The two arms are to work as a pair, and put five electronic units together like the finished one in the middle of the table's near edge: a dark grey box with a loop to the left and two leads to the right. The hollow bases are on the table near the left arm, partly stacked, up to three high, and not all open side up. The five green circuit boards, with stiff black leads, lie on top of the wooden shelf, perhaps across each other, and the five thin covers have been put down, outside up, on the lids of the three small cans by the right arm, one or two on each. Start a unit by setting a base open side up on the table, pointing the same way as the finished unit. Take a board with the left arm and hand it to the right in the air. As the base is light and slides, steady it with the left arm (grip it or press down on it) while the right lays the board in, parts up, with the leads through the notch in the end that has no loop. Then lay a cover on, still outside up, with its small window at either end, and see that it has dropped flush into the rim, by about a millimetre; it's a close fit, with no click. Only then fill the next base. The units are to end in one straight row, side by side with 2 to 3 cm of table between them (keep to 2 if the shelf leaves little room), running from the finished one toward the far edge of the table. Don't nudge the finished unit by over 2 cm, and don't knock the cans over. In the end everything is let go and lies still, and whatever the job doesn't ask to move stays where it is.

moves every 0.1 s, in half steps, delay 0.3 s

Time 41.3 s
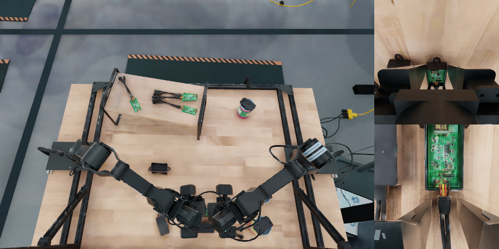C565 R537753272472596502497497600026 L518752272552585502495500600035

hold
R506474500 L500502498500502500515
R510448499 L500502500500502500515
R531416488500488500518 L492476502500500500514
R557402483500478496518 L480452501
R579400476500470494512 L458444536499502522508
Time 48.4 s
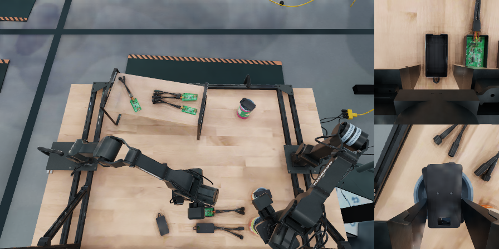C565 R577731260485599493452499588034 L521752287529596501504499400051

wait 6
R494478502 L494472500500498500500
R488456503500504500490 L488446499500496500500
R447464515498516500490 L473436519494460502500
R412486527498526500490 L458444536490426503500
R390516534500530500490 L453462546488406501500
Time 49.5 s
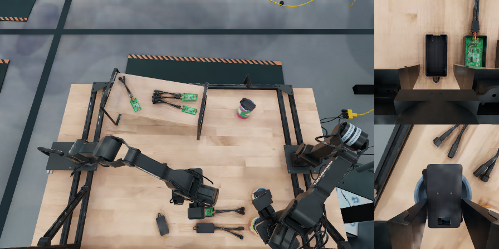C565 R576729260485599493452499588034 L520749287529596501504499400054

R390532532500530500490 L453474546488406501500
R392546532500532500490 L455480546490406497500
R392548532500532502490 L455480548492404496500
R400548531500528502490 L455480548492404494500
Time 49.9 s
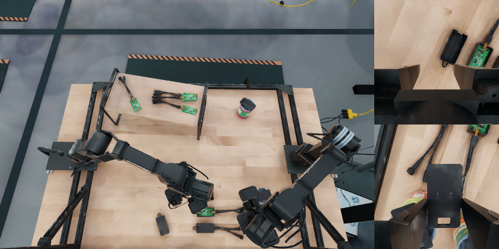C565 R562727265484599495466500594034 L514739292526596507544495411054

R408544527500524500490 L455480546492406494500
R431538518500518500490 L455478546494406492500
R449534515498514500490 L453478546497406490500
R474532507500508500490 L453480548499406488500
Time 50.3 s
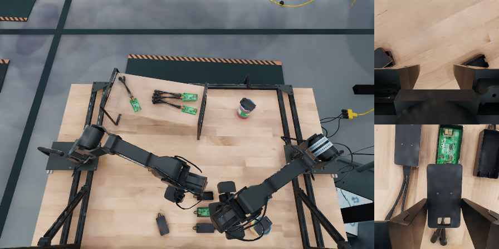C565 R541737271483599499487499599034 L505735301520596518590489457054

R486532501 L455480548501406486500
R496518498 L455478546503406482500
R498506498 L455478546505406480500
L453478548507408478500
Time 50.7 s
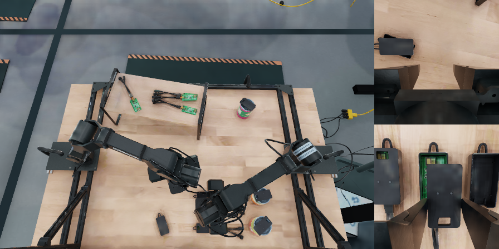C565 R530745274483599500497499600034 L495730312511595528594481528054

L453478548507408478500
L453478548509408476500
L453478548511408475500
L453478548513410473500
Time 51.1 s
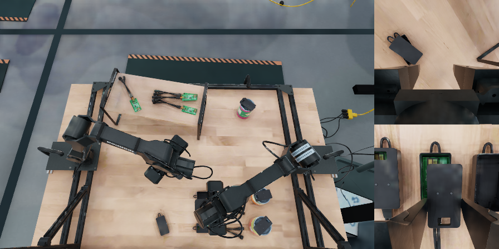C565 R530747274483599500497499600034 L486725321503593536554468577054

L453478548516410471500
L453478548518410469500
L455476546518412469500
L453476546520414467500
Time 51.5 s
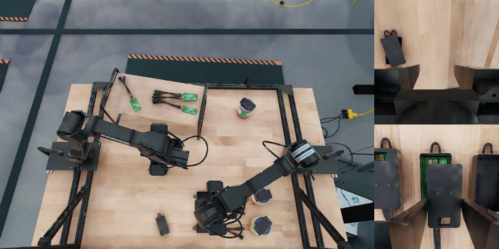C565 R530747274483599500497499600034 L478721329495590543500457590054

L453476548522416467500
L453478548526416465500
L451476547528416463500
L453476548530418462500
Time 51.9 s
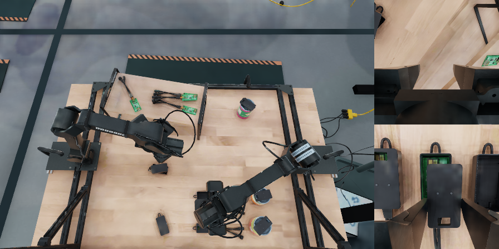C565 R530747274483599500497499600034 L469716338486587548440454565054

L453476548532418462500
L458478544530428464500
L462480538528436467500
L466484534526444471500
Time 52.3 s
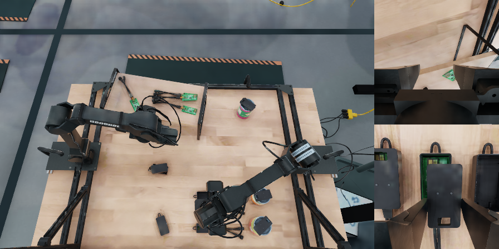C565 R530747274483599500497499600034 L459711349476581554405469503054

L466484532523448473500
L481490517515470485500
L492498506504490496500
hold
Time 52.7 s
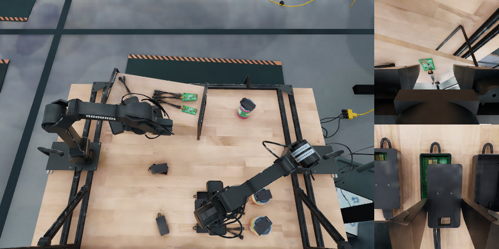C565 R530747274483599500497499600034 L452707356468576557410494457054

hold
hold
hold
R492506494 L500508528
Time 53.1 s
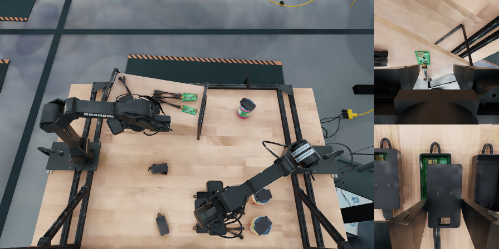C565 R530747274483599500497499600034 L450707358467575557414501449054

R485512485498498500490 L499516556
R485510487 L498522566
R488506491 L501524564
R494508496 L500526544
R498508498 L501528524
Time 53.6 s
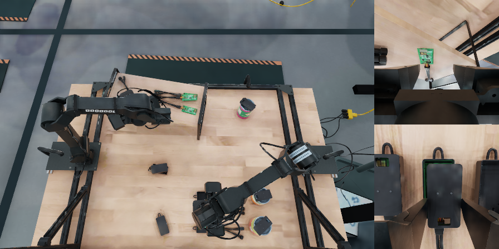C565 R528748273483599500497499600034 L450709365467575557414500449054

R500506500 L502528508
L502528502
L498518500
L500506500
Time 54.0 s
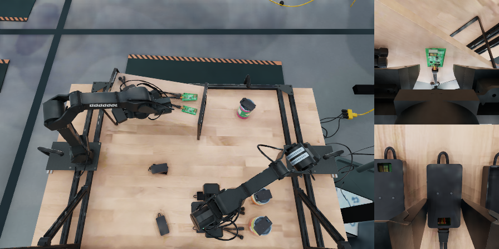C565 R527749272483599500497500600034 L450713373467575557414500449054

hold
hold
hold
R500502500500500500514 L500502500500500500460
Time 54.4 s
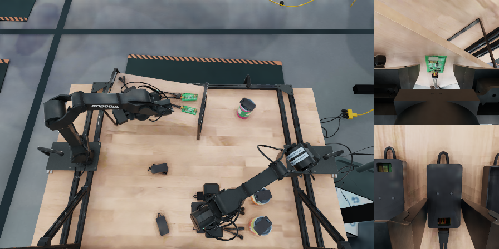C565 R527750272483599500497500600034 L450716373467575557414500450054

R500500500500502500511 L498502500500500500460
R500500498500500500510 L500502500500500500460
L500502500500500500472
L500500500500500500472
L500500500500500500472
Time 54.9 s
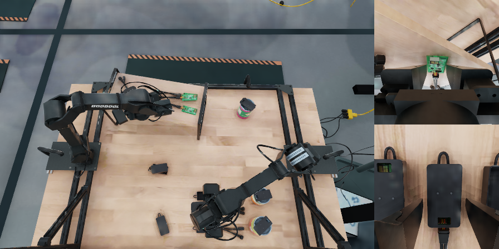C565 R527750272483599500497500600043 L450716373467575557414500449030

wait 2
R498508500
R496514500
R496512500
R498504500
hold
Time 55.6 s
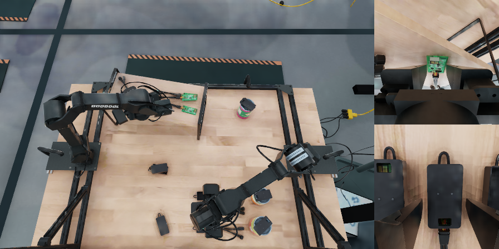C565 R526751271483599500497500600044 L450716373467575557414500449030

hold
R500500500500502502487
R502502500500502500487
R500502502500502500491
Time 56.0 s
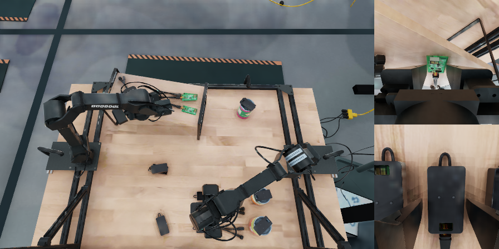C565 R526752271483599500497500600044 L450716373467575557414500450030

R498500500500500500495
R500500500500500500509
R500500500500500500509
R500500500500500500507
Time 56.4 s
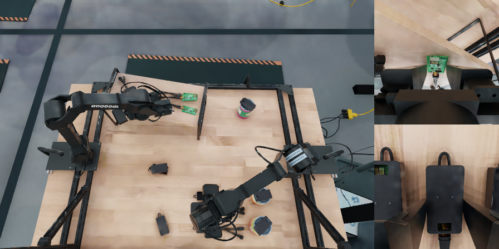C565 R526752271483599500497500600036 L450716373467575557414500450030

hold
hold
hold
hold
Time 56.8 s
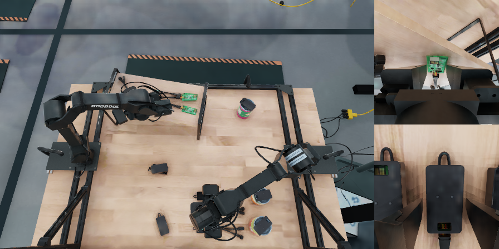C565 R526752271483599500497500600043 L450716373467575557414500450030

R502476504
R502452506500500502500
R516440535499500514489
R535440566501502524489
R543446586500502532492
R543448590500500534500
R540458578500500528500
